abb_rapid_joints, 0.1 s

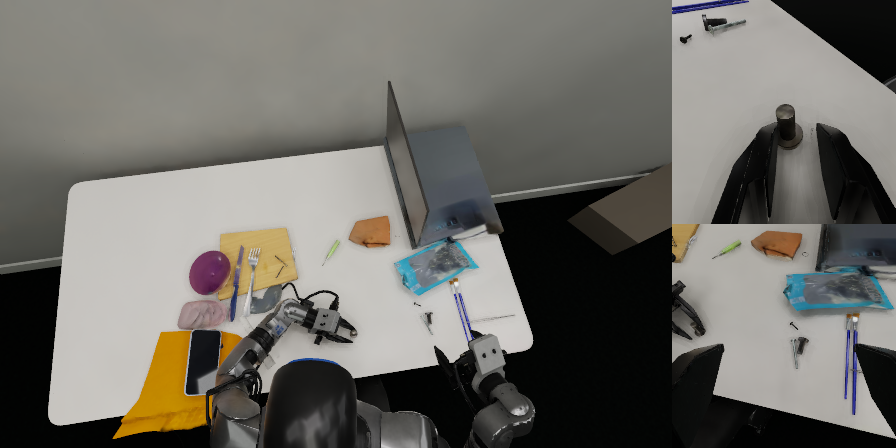R joints 14 -36 -68 -50 15 77 84, 162 -265 194, 72 35 -60, 40 -92 -6, 82. L joints -37 23 -44 31 -13 -15 -63, 190 -60 12, -28 -89 -35, -96 30 1, 24. Camera 77 -13 1020, 38 0 -93, 3 -100 1
T_ROB_R: MoveAbsJ [13.8,-36.4,-68.2,-50.2,14.9,77.2,83.5], vmax, fine, tool0;
T_ROB_R: g_MoveTo 81.8;
T_ROB_L: MoveAbsJ [-36.7,23.0,-44.4,30.9,-13.4,-15.0,-63.3], vmax, fine, tool0;
T_ROB_L: g_MoveTo 24.4;

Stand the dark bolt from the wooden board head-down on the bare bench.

T_ROB_L: MoveAbsJ [-36.5,24.2,-44.0,29.7,-14.0,-14.8,-63.6], vmax, fine, tool0;
T_ROB_L: g_MoveTo 25.2;
